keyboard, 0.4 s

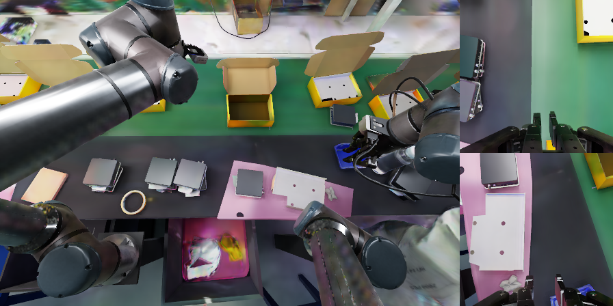R 384 550 222, -15 99 3, 24 0 97, 28. L -150 518 418, 0 100 1, -2 -1 100, 12. Camera 750, 1 92 38, 100 -1 0

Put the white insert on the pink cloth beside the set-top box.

esc
